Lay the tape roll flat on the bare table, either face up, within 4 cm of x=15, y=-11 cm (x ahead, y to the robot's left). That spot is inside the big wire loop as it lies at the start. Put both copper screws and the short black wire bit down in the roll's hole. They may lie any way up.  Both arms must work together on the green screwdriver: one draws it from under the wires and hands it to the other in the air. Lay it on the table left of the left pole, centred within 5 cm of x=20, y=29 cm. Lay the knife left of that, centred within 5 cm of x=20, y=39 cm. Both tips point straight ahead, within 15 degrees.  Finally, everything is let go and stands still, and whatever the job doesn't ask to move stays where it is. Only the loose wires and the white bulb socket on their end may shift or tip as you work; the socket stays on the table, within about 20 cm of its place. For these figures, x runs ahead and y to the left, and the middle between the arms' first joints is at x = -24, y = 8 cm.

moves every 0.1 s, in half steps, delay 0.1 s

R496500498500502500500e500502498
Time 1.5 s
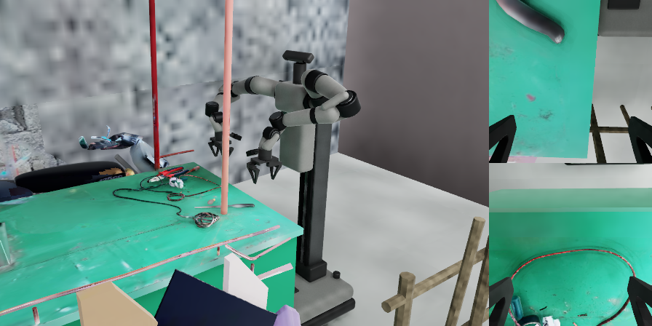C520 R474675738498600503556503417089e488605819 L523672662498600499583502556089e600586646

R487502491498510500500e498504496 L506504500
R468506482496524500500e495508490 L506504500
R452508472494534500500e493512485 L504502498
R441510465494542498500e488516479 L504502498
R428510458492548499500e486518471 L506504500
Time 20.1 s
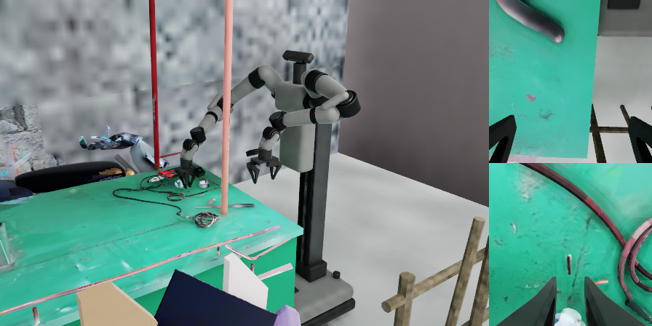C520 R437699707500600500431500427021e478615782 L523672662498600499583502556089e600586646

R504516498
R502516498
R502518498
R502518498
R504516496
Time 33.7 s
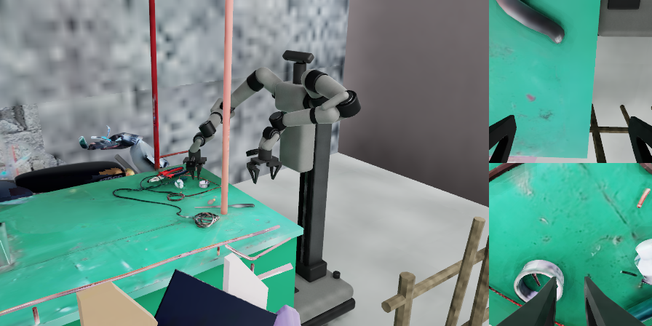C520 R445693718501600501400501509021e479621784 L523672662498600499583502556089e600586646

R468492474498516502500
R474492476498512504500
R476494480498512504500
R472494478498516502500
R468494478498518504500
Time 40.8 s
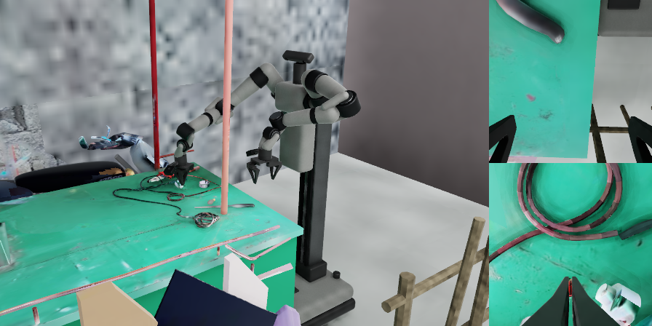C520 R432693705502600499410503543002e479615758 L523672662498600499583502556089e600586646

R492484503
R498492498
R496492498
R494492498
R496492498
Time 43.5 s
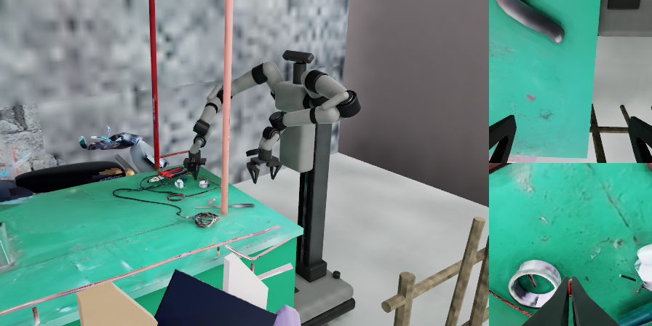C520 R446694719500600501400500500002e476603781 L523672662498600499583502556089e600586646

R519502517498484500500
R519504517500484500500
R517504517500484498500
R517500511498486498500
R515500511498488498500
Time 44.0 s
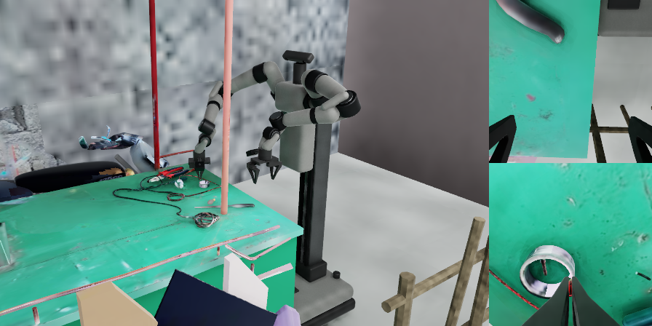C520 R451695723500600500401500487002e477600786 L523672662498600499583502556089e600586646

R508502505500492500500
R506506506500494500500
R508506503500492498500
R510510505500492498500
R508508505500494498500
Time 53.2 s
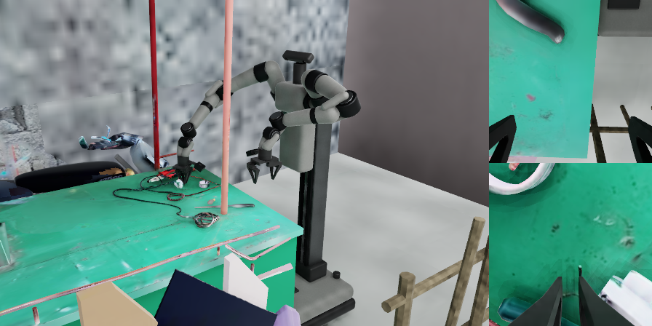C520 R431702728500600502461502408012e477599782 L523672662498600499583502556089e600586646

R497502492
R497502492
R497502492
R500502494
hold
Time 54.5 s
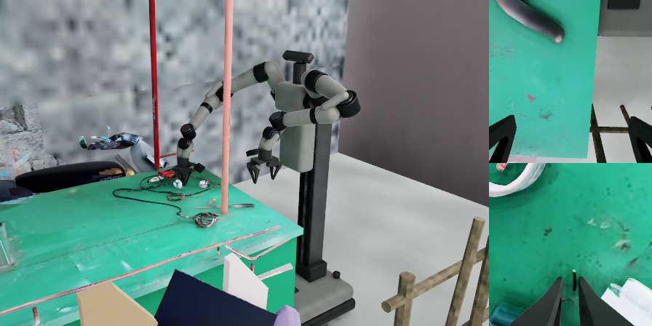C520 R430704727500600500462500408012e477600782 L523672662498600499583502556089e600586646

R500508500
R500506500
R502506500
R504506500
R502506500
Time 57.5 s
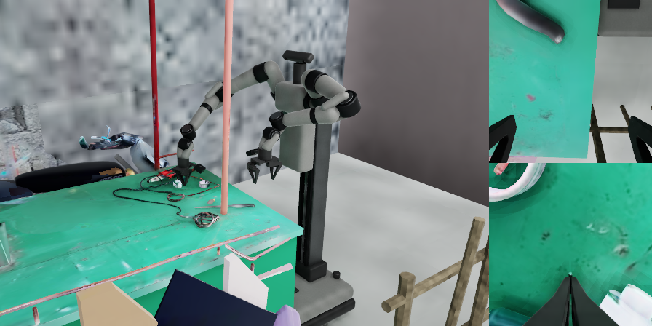C520 R431704726500600500463500407001e477600782 L523672662498600499583502556089e600586646

R499472508
R490464505
R492464501
R496468500
R496470502
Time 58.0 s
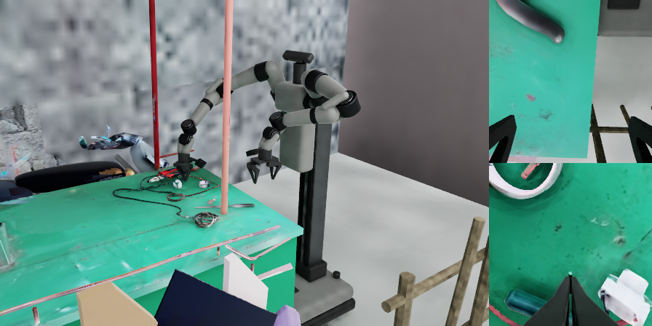C520 R432698727501600500463500407001e477596785 L523672662498600499583502556089e600586646

R496468502
R494466502
R494466500
R494480500
R496492500
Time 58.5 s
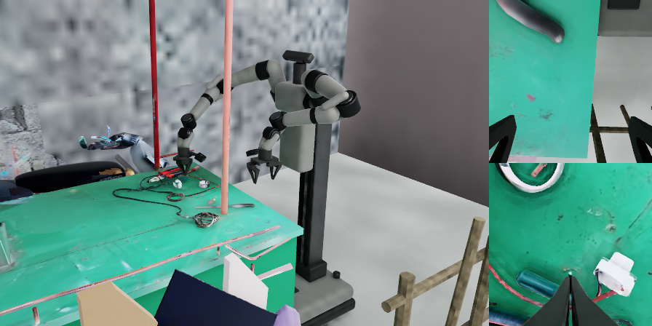C520 R432691727501600500463500407001e478591787 L523672662498600499583502556089e600586646

hold
hold
R510500501500496500500
R522502500500488502500
R528502498498484502500
R524500494498484502500
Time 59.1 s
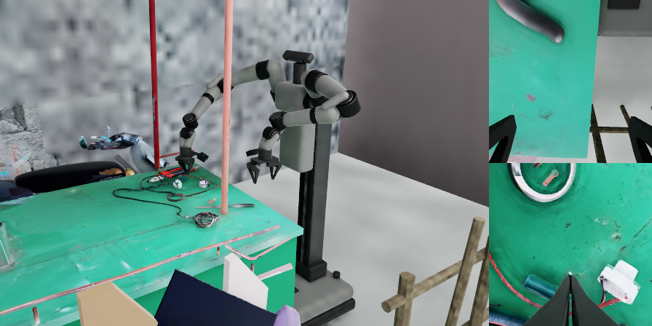C520 R435691728501600501467501405001e478590788 L523672662498600499583502556089e600586646

R522498494498484502500
R524500494498484500500
R526500494498484500500
R524500496498484502500
R526500494496482502500
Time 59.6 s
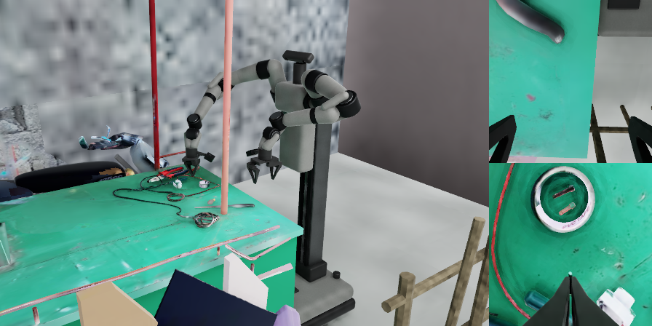C520 R442692727501600501480501402001e479589789 L523672662498600499583502556089e600586646

R526500494496484500500
R526500494498484500500
R526502494498484502500
R526502494498484502500
R524500494498484500500
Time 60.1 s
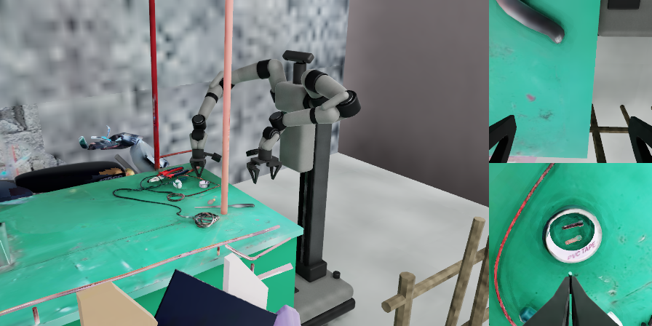C520 R449693727500600501494501400001e479588790 L523672662498600499583502556089e600586646

R520498494498486500500
R513498493496490500500
R510506495498492500500
R506510498
R508514497498496500500
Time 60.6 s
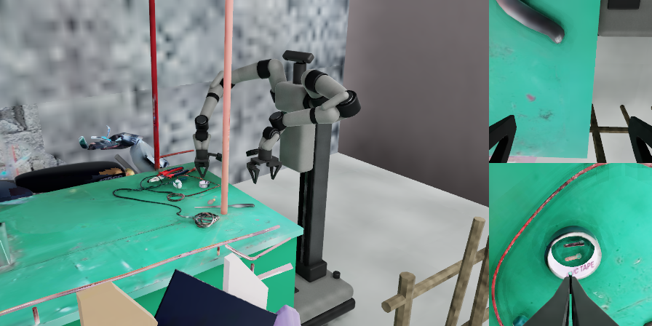C520 R453694727500600501503501400001e480588790 L523672662498600499583502556089e600586646

R506514496498496502500
R506514494
R507514493498496500500
R505508492
R504508494
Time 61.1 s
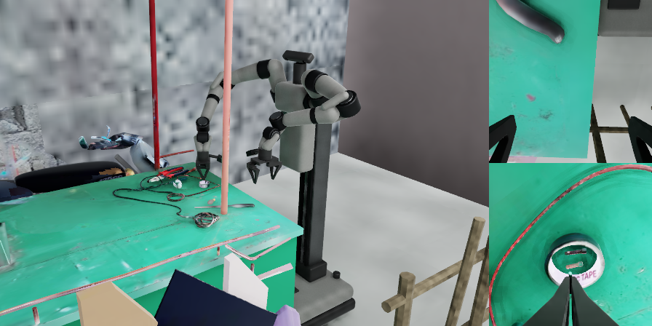C520 R454696727499600501505501400001e479589790 L523672662498600499583502556089e600586646

R502510494
R502512494
R500512496
R498512496
R498512496
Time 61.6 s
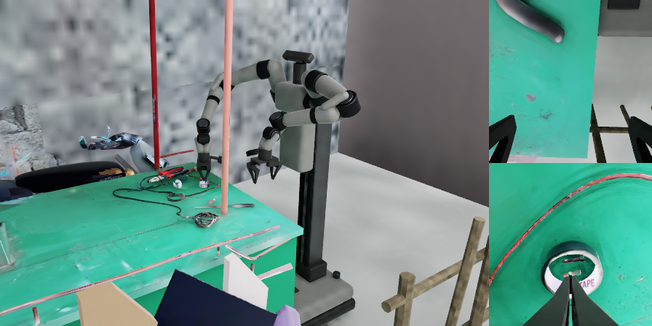C520 R455698726500600501506501400001e479590789 L523672662498600499583502556089e600586646

R500512494
R498512496
R498512496
R498512494
R498510494
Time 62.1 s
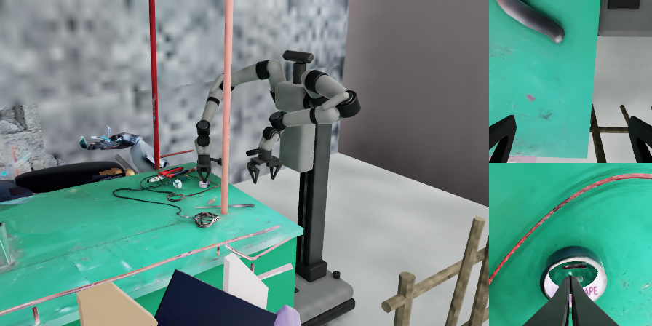C520 R455700726500600501506501400001e479591788 L523672662498600499583502556089e600586646

R498506494
R496502494
R496502494
R496502494
R500500496
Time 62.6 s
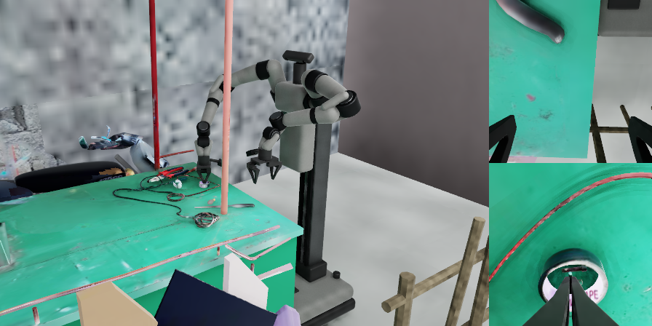C520 R455701726500600501506501400001e479592788 L523672662498600499583502556089e600586646

hold
hold
hold
R500498498500500500514
R500498498500500500511
R500486500500500500506
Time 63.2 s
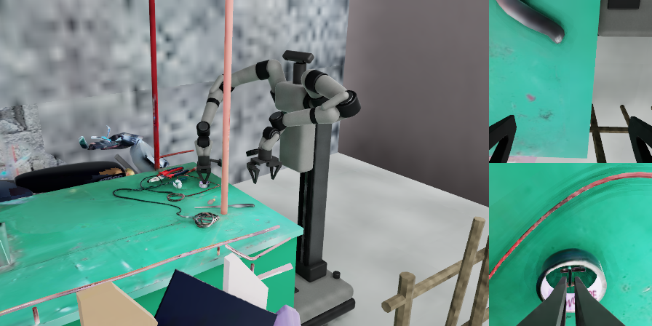C520 R455701726499600500506500400009e479592788 L523672662498600499583502556089e600586646

R500474500
R500468502
R496466506
R499468508
R500468506
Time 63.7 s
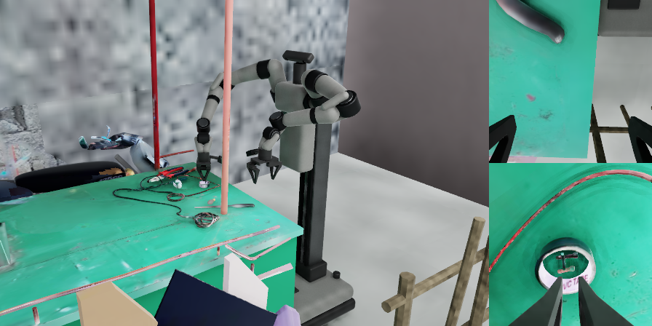C520 R455696725499600499506499400012e479589789 L523672662498600499583502556089e600586646

R501468508
R501478508
R501490508
R505498508
R505500508
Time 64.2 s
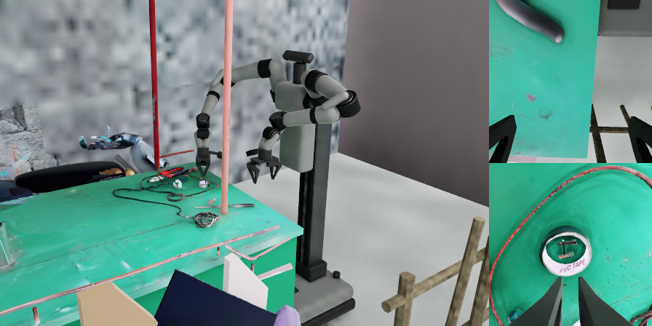C520 R454691725499600499506499400012e480586791 L523672662498600499583502556089e600586646

R505500508
R502498506
hold
hold
hold
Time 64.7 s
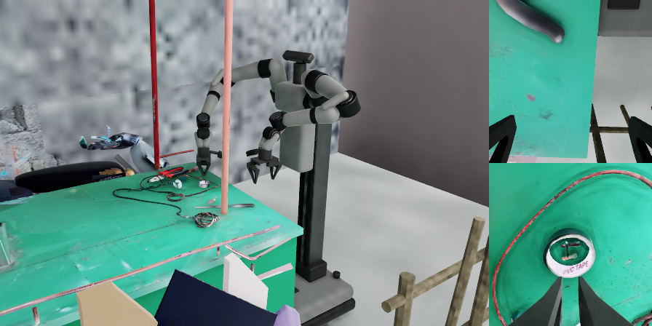C520 R455691726499600500506500400012e480585791 L523672662498600499583502556089e599586646

hold
L492500499498504502500e496500500
L470502496493514511500e486500499
L440508497483530519500e474500498
L410508499474546528500e456498500
L391506515470562532500e444494500
L386504529467576535500e434486505
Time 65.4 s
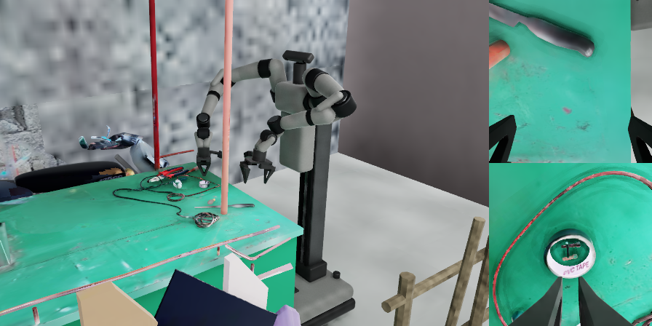C520 R455691726499600500506500400012e480585791 L512675663483598489592520533089e593586646

L393506547463590533500e427478512
L415514563460600527500e421470518
L443522569461608519500e420462524
L479534558462610507500e424456532
L513542531461606495500e429452538
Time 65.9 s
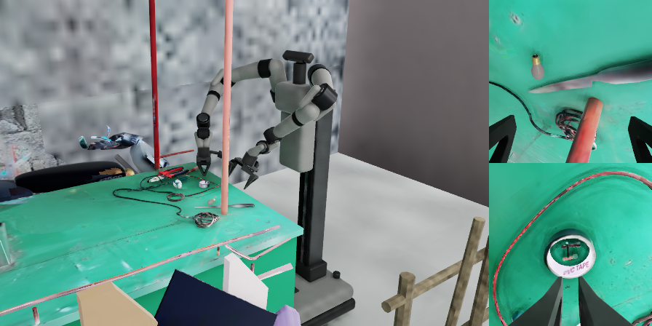C520 R455691726499600500506500400012e480585791 L494681676451587491576537446089e576579650

L536542503461598485500e437452541
L550536474464584479500e445454543
L550524454468568478500e457460540
L542512448474550480500e469470533
L523504466485530487500e482482520
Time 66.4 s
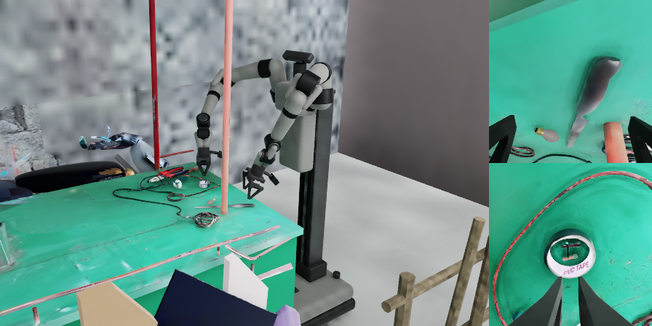C520 R455691726499600500506500400012e480585791 L507692672462593498519506402089e563569659

L503498488494512494500e491492509
L500500498
hold
hold
hold
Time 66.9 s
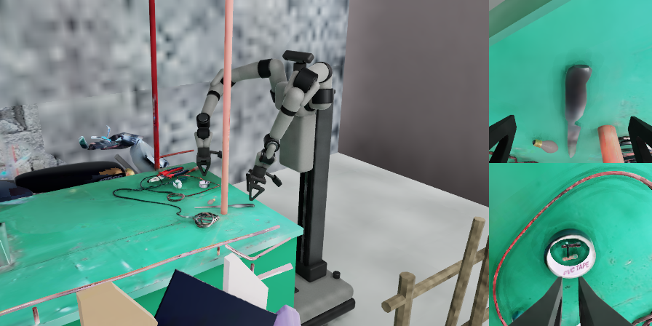C520 R455691726499600500506500400012e480585791 L509692670466594497511501401089e561568661

L478518496498502500460
L461534495498502500460
L460540499500502500467e486552481
L483526507502502500488e506540475
L490522497
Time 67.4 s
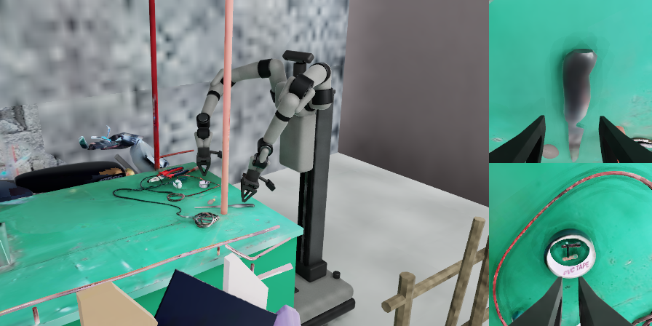C520 R455691726499600500506500400012e480585791 L501697670465594497508500400042e557574660

L497524484
L485520491
L482514503e509532483
L484512505e515532481
L498514496502500498500
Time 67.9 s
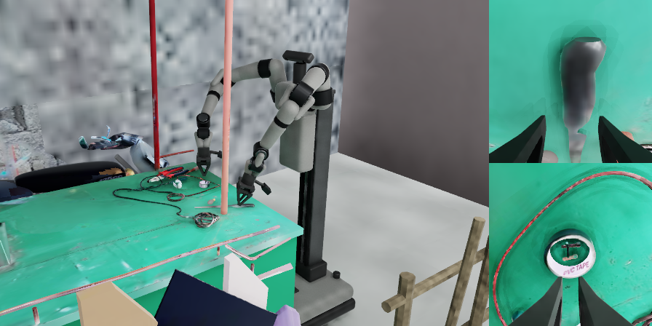C520 R455691726499600500506500400012e480585791 L496700669464593497508500400041e557580657

L509516491
L495510492
L494508498e507518491
L490508503e507520491
L496508500
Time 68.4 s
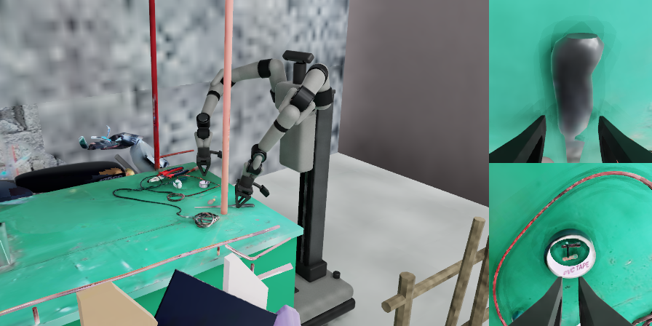C520 R455691726499600500506500400012e480585791 L494702668465594498507500400041e558584655

L509508493
L505504492
L503502492
L503502492
L503500492
L504500494
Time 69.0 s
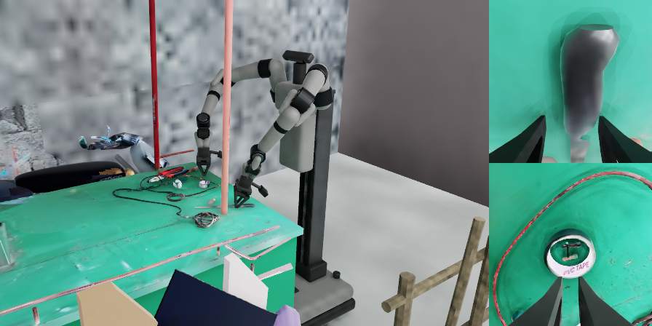C520 R455691726499600500506500400012e480585791 L494703669465594498507501400041e558585655

L502500496
hold
hold
L500500500498500500460
L500500500500500500460
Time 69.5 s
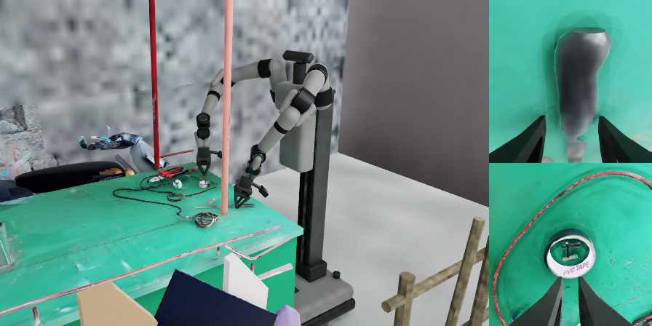C520 R455691726499600500506500400012e480585791 L495703668466594498508500400034e559585655

L500500502500500500473
L500500502500500500480
L500500502500500500480
L500500502500500500480
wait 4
L508478503500500504490
L516454505500500506490
L538452501499504508490
